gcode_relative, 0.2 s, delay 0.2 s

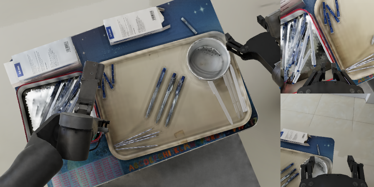R 366 -242 204, 82 8 -57, 11 -99 3, 72. L 324 138 71, 18 -10 -98, -53 -85 -1, 14. Camera 186 73 1151, 14 -6 -99, -38 -93 0

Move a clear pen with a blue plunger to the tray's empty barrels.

T2 G91 G1 X0.0 Y8.4 Z-0.3 A-0.4 B0.0 C0.4 S13.2
